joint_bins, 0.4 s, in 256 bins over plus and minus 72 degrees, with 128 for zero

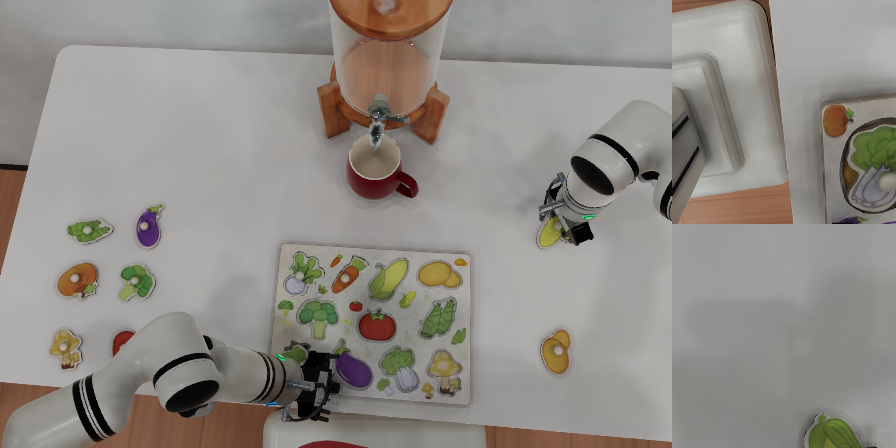R joints 59 90 -157 -51 76 60 -251, 392 -287 29, 8 -19 -98, -93 -37 0, 29. L joints -18 -99 145 102 -48 -60 -138, 149 68 16, -6 -39 -92, 98 -17 1, 0. Camera 156 18 836, 28 5 -96, 0 -100 -5

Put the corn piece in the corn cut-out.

128 132 128 135 129 126 124 56 128 128 128 128 128 128 128 0
